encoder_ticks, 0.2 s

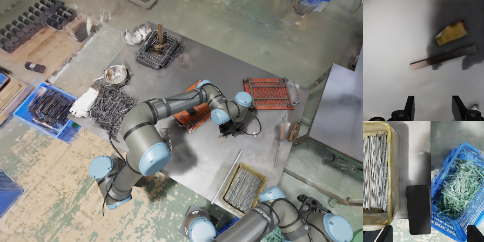R joints -120 -73 -121 -78 90 -30, 237 -569 206, 0 0 -100, 0 -100 0, 88. L joints -118 -126 -75 -78 79 -60, 512 -195 95, -20 -10 -97, 54 -84 -2, 49. Camera 88 -125 1150, 32 18 -93, 50 -86 0
682,1219,668,1166,3075,1704,88,709,618,1190,1161,2946,1369,49

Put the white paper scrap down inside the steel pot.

682,1219,668,1166,3075,1704,88,653,517,1344,1150,2989,1311,49
